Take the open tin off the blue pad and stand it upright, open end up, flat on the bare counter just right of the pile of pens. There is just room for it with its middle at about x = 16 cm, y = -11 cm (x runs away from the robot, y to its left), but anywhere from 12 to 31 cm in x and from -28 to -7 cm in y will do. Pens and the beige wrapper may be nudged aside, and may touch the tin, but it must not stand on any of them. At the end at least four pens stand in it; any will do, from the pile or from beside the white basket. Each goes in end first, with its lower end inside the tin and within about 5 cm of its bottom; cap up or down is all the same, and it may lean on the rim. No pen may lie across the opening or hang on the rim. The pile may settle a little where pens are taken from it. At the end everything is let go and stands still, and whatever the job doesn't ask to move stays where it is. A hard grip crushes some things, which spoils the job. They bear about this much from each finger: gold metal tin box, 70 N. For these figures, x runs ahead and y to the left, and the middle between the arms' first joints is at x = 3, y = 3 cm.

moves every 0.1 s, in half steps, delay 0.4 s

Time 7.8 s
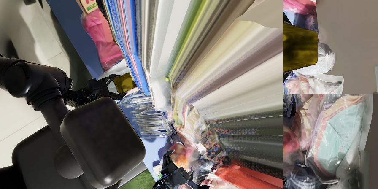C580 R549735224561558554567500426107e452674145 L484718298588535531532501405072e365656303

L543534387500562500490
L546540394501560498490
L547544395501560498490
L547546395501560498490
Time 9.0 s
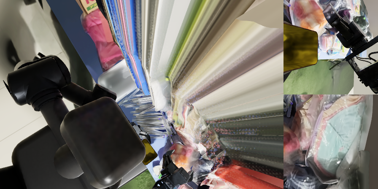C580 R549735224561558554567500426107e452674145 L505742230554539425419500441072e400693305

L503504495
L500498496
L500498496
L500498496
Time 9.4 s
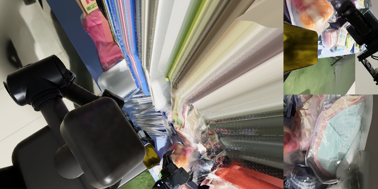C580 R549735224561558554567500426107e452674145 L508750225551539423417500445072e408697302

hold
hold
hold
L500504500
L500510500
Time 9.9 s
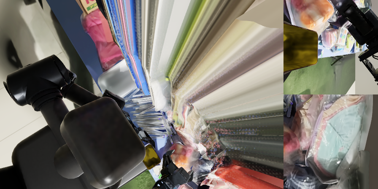C580 R549735224561558554567500426107e452674145 L509751225550539423416500445072e409698301

L499512502
L500512500
L500512500
L502512501
L501514503
L500500500500500500490
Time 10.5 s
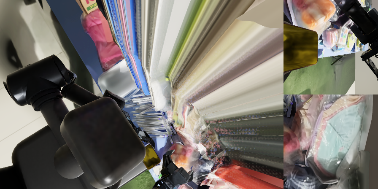C580 R549735224561558554567500426107e452674145 L508752224550539423416500446072e409698301

L500500500
hold
hold
L499502502500500500525
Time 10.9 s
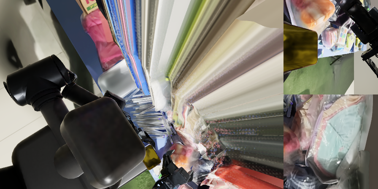C580 R549735224561558554567500426107e452674145 L509753224550537422416501446072e410698301

L499502502500500500525
L500502500500500500519
L500502500500500500505
hold
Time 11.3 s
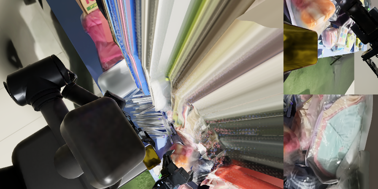C580 R549735224561558554567500426107e452674145 L509753224550538422416501446074e410698301

hold
hold
hold
hold
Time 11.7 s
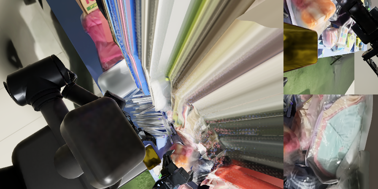C580 R549735224561558554567500426107e452674145 L509753224550538422416501446096e410698301

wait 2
L490484515
L481470530
R489500507497490501494e536490459 L464452560
R477502514497478501494e553484441 L453438582502498501500
R458502525493460500483 L452438609503492502500
R443506530492452502486 L453444624505490503500
R436504538489444503475 L453452631507490504500
R431504539489440503482 L452452633507490504500
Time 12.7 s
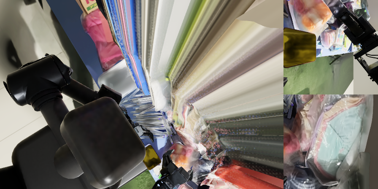C580 R548735225558559556570499428105e456673141 L504745232551537422416501446096e404693308

R434500541490438501474 L449460633507490504500
R434502541490438501483 L445466633507490504500
R437500543491438499476 L440474632507490504500e500356583
R437502543489438498484 L436482632506492506500e546342593
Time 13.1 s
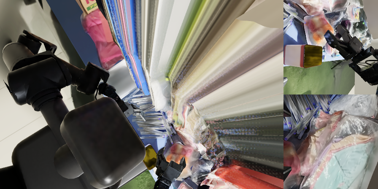C580 R536736231534564569590497457081e470670131 L495734256555540427420500440096e392676324

R443504542489438495479 L434492619505492508500
R449504543490438494487 L437498607506496509500
R456510543488438490485 L449502574505498508500e580424541
R462514545490440486491 L462504552503498507500e547458520
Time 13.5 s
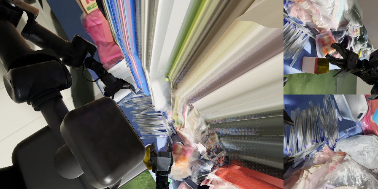C580 R521738239501570572600498501052e491671127 L486725284561542433426501433096e391650342

R467518545489442484491 L477504521
R471522543488442481495 L491504506
R473522547489442479500 L500500500
R477526544491442477500
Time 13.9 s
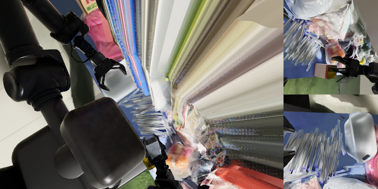C580 R509740246474577559590497544032e511677134 L476723303563545437429501430096e406628354

R479528544489444476500
R481530542489444476500
R478530543489442476500
R479530541487444475500
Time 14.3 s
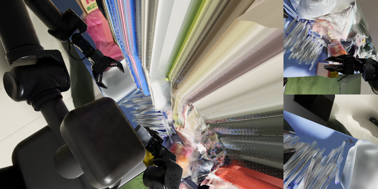C580 R502746253464586537563493577025e525685151 L474724305562547437429500430096e408626355

R480526539491450477500
R484524537491454480500
R488520526492464486500
R493512522495474490500
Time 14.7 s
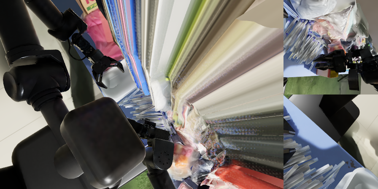C580 R497752259468594514525494597025e532690170 L474724305562547437429500430096e408626355

R498506511497488493500
R500502507
hold
hold
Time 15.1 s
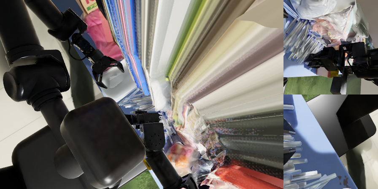C580 R493757265477597501498499600025e535692185 L474724305562547437429500430096e408626355

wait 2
R500516500
R498534499
R495538497
R490534496
R492518497500500500476
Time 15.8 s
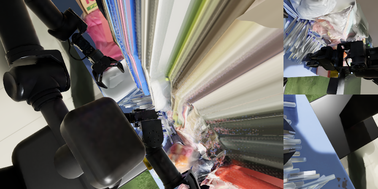C580 R493758266479598499493500600025e535692188 L474724305562547437429500430096e408626355

R495506497500500500476
R498500499501500503486
R498500499501500503494
R499500497500502500494
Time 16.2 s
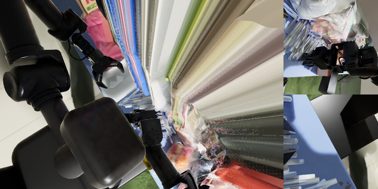C580 R493764266480598499493500600020e533692189 L474724305562547437429500430096e408626355

R498502499500502500494
R498488499
R500474500
R501470503
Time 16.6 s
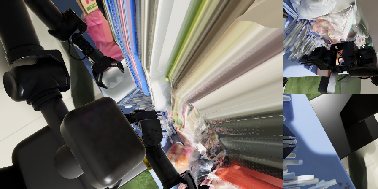C580 R493765266479598499493500600008e533693188 L474724305562547437429500430096e408626355

R502474504
R503486502
R503494502
R503498502
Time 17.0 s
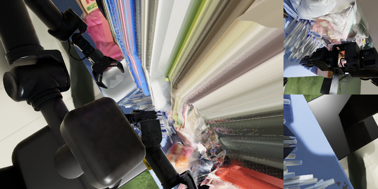C580 R492762265479598498493500600008e533693188 L474724305562547437429500430096e408626355

R503498502
R503498502
R503498502
hold
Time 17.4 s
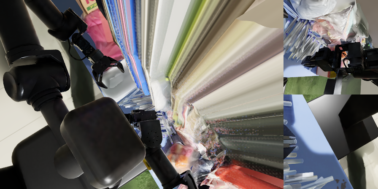C580 R492759266479598499493500600008e534692188 L474724305562547437429500430096e408626355

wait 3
R497486493502508504494
R494470487502518508494
R488448474505532515494
R485432467507542519494
R482420460508548521494
R479414458507552523494
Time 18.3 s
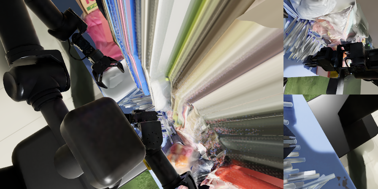C580 R492757265478597501498499600008e533692185 L474724305562547437429500430096e408626355

R479414454509552527494
R480414452511550528494
R491420447515546533494
R496426446523542535494
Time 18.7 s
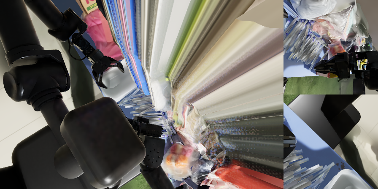C580 R491742259469594514530495595008e530692172 L474724305562547437429500430096e408626355

R513440438525536535494
R521448433529530537494
R535460430533526537494e444338356
R538464425538524541494e446342388
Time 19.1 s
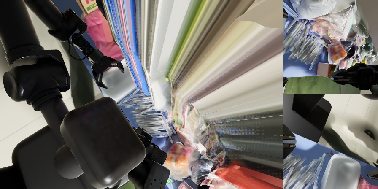C580 R489725252458583538561495579008e521687152 L474724305562547437429500430096e408626355

R544476419541524544494e438376423
R547486414541524544494e430424454
R544528426529518533494e447482483
R534570443515512521494
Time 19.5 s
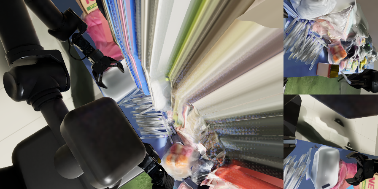C580 R491714244450563559573495568008e513669128 L474724305562547437429500430096e408626355

R519584470505506510494
R516578486504504505494
R514576490505502503494
R514576490505502503494
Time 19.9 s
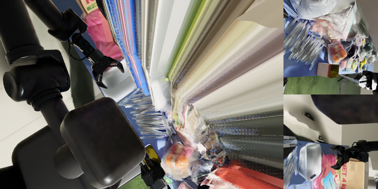C580 R499713230445529578581499558008e502657119 L474724305562547437429500430096e408626355

R513564494
R511550497
R506526499502502501518
R502508501502502501518
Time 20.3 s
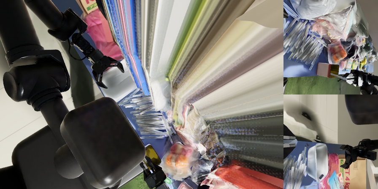C580 R501727226445525580582500557008e499666123 L474724305562547437429500430096e408626355

R499500502502500501514
hold
hold
hold
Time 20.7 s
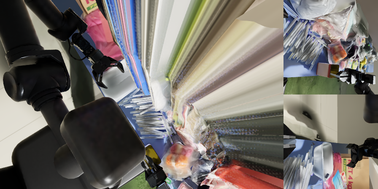C580 R503737225445523580583500556010e497673128 L474724305562547437429500430096e408626355

hold
hold
hold
hold
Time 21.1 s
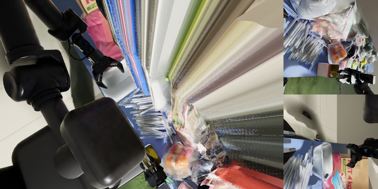C580 R503737225445523580583500556024e498673128 L474724305562547437429500430096e408626355

hold
R501478498
R504454498
R493456515484496485500
R484470533465492473500
R475476548458486466500
R472486556455486462500
R472490567461482461500
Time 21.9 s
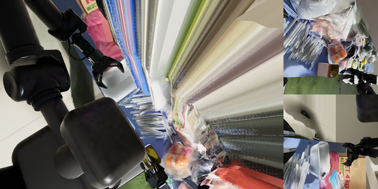C580 R503733226446526580583500556024e499670126 L474724305562547437429500430096e408626355

R475494574462478459500
R479504586471470460500
R480514596477462462500
R481536594482452465500
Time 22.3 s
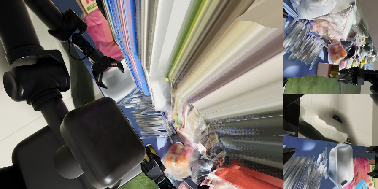C580 R499733234451563561578500562024e506666125 L474724305562547437429500430096e408626355

R484550589487444468500
R493566578489442472500
R495570575493442474500
R500566564492448476500
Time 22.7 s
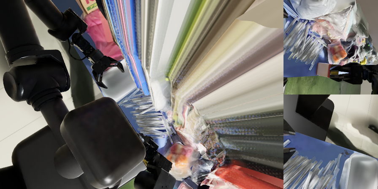C580 R496737244461586534565499576024e514685143 L474724305562547437429500430096e408626355

R498560556492452479500
R501544543495466485500
R502530530497478489500
R502514515499488494500
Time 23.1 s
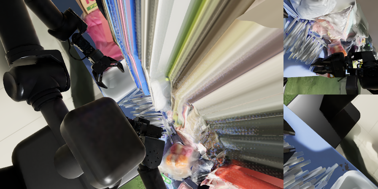C580 R492751261471595510524498597024e523696172 L474724305562547437429500430096e408626355

R501504506e512496515
Re510496506
R504500500
hold
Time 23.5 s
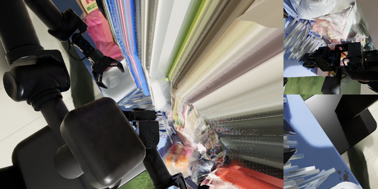C580 R491759268478598501502500600024e525696186 L474724305562547437429500430096e408626355

hold
hold
hold
hold
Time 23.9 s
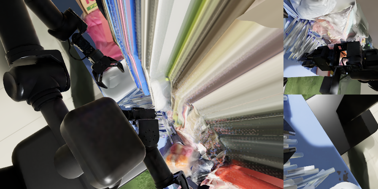C580 R491760269479598500501500600024e526696187 L474724305562547437429500430096e408626355

R497516501500502500500
R494534501498504499500
R489538498
R487532499
R491518499500500500477
R495508497500500500477
R498502499500500500487
R498502499500500500494
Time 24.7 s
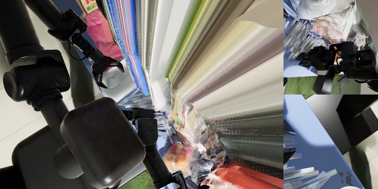C580 R491765269480598501503500600024e525697188 L474724305562547437429500430096e408626355

R498502499500500500494
R497502498500500500494
R498488499
R498476499
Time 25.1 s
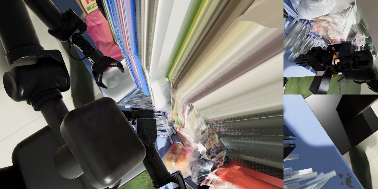C580 R490767269480598501503500600008e524697188 L474724305562547437429500430096e408626355

R499472502
R503474502
R503484502
R505494503
R503498502
R503498502
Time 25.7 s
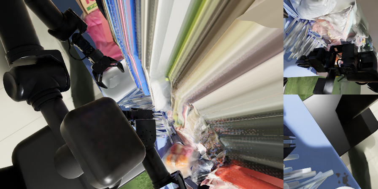C580 R489763268479598500503500600008e525697188 L474724305562547437429500430096e408626355

R503498502
R503498502
hold
hold
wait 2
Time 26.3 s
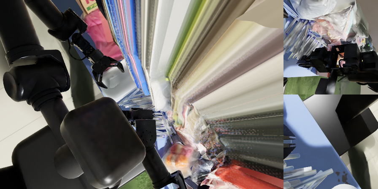C580 R489762269480598501503500600008e525697187 L474724305562547437429500430096e408626355

R502480494501510506494
R500460488504520509494
R496432476507536516494
R494410468508546521494
R495396464510550525494
R496392462512554526494
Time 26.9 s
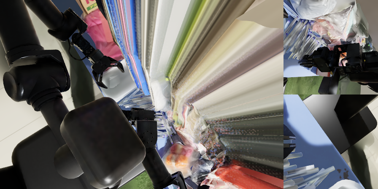C580 R490759268478598503508499600008e525697185 L474724305562547437429500430096e408626355

R498396454516552531494
R500402448521548534494e466474393
R512416439526542538494e452446354
R517426432530536538494
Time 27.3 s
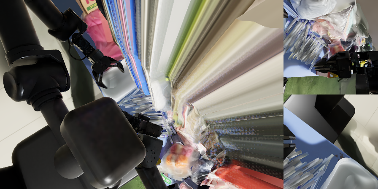C580 R491743264469594516536497593008e522697174 L474724305562547437429500430096e408626355

R529444424533532537494
R531456418537526540494
R538466410540526542494e383368386
R544472405542528543494e384390425
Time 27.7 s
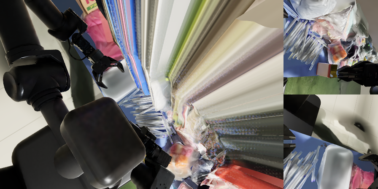C580 R492720254455576547568495573008e513689150 L474724305562547437429500430096e408626355

R541516412531524536494e413440466
R535560430519518526494e449490499
R521580459509510515494
R514584478506504506494
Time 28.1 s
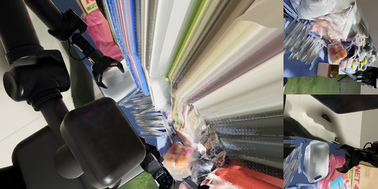C580 R496709245447550568577495563008e498671126 L474724305562547437429500430096e408626355

R512582484
R513582487502502504494
R511568490504502505494
R510556495
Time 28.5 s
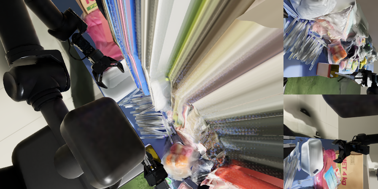C580 R502718231448526582584500553008e486667124 L474724305562547437429500430096e408626355

R508530498502502501518
R503508502502500501518
R499500502502500501514
hold
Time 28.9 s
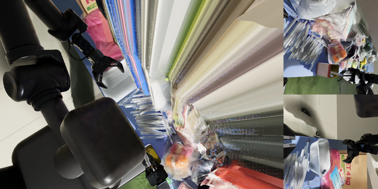C580 R504731228448524582585500553008e487674129 L474724305562547437429500430096e408626355

hold
hold
hold
hold
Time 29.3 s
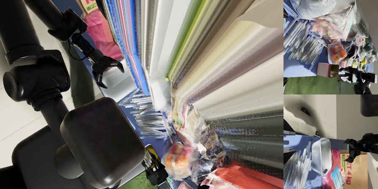C580 R505735228448523582585500553024e487677131 L474724305562547437429500430096e408626355

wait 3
R502476501498498499500
R501454503497498498500
R488466530483488482505
R473492558469476471505
R468494581466470464507
